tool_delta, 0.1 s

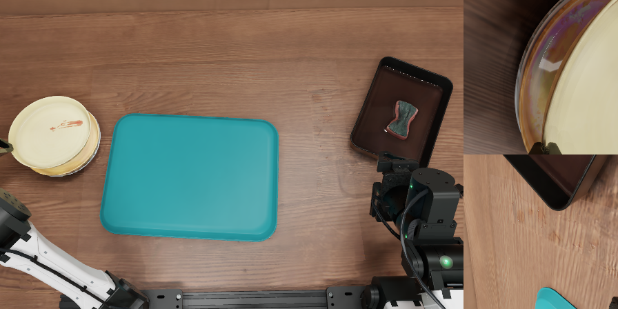R 284 729 221, -3 65 76, 3 76 -65, 69. L -497 802 298, 25 93 27, 81 -36 46, 2. Camera 900, -1 94 33, 100 1 0

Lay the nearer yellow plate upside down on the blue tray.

R500500500500500500501 L511506480502506503498
